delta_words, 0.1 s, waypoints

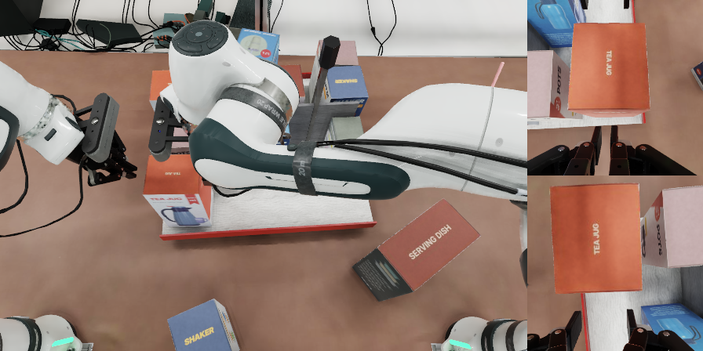R -100 636 327, -9 100 0, 0 0 100, 53. L -279 636 321, 39 92 1, 2 0 -100, 14. Camera 926, 1 90 44, 100 -2 0

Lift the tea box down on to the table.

R left 4 up 5 near 9 ccw 1 close 1 L right 5 up 1 near 2 tipaway 0 close 1
